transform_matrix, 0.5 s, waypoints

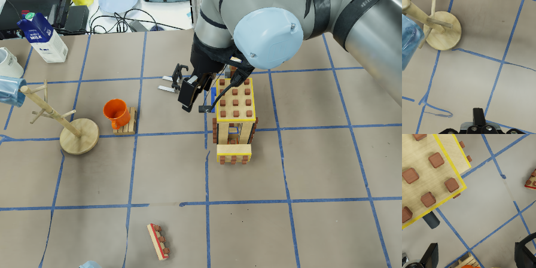R 507 12 282, -17 27 -95, -82 49 29, 85. L 416 542 349, 0 0 -100, -96 -29 0, 0. Camera 177 -20 802, 42 4 -91, -2 -100 -5
right matrix: -0.545 -0.821 -0.171 0.507 -0.828 0.494 0.265 0.012 -0.133 0.286 -0.949 0.282; gripper: 0.085
left matrix: 0.287 -0.958 -0.004 0.416 -0.958 -0.287 0.004 0.542 -0.005 0.003 -1.000 0.349; gripper: 0.000

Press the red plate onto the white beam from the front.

right matrix: -0.668 -0.526 -0.527 0.386 -0.607 0.795 -0.024 0.123 0.432 0.303 -0.849 0.158; gripper: 0.084
left matrix: 0.286 -0.958 -0.004 0.416 -0.958 -0.286 0.004 0.542 -0.005 0.003 -1.000 0.349
